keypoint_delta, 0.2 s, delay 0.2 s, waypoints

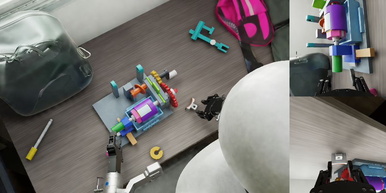R 196 1163 354, -44 86 26, -50 0 -86, 35. L -92 1141 238, -1 41 91, 26 88 -39, 40. Camera 1220, 0 95 32, 100 0 0

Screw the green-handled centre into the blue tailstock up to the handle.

R499500500503499504498499496 L493480511514523479503525495
